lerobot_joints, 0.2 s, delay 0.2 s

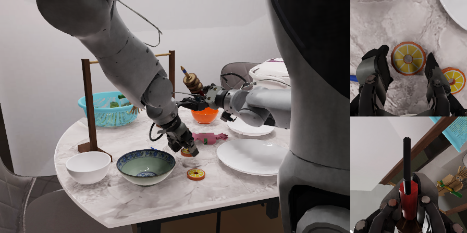R joints -96 -98 81 -96 37 -9 3, 490 -128 165, 100 5 -1, -4 74 -67, 7. L joints 4 -63 32 -85 28 -20 -13, 366 17 39, -1 -55 -83, -100 0 0, 48. Camera -193 560 407, 71 -63 -32, -66 -75 0
{"right_j1.pos": -95.9, "right_j2.pos": -98.4, "right_j3.pos": 81.4, "right_j4.pos": -96.4, "right_j5.pos": 37.1, "right_j6.pos": -8.7, "right_j7.pos": 2.6, "right_grip.pos": 6, "left_j1.pos": 4.2, "left_j2.pos": -63.4, "left_j3.pos": 32.1, "left_j4.pos": -84.6, "left_j5.pos": 28.2, "left_j6.pos": -19.6, "left_j7.pos": -13.2, "left_grip.pos": 40}

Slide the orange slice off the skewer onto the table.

{"right_j1.pos": -95.9, "right_j2.pos": -98.4, "right_j3.pos": 81.4, "right_j4.pos": -96.4, "right_j5.pos": 37.1, "right_j6.pos": -8.7, "right_j7.pos": 2.6, "right_grip.pos": 0, "left_j1.pos": 6.1, "left_j2.pos": -64.8, "left_j3.pos": 32.5, "left_j4.pos": -81.6, "left_j5.pos": 29.3, "left_j6.pos": -19.7, "left_j7.pos": -11.6, "left_grip.pos": 31}
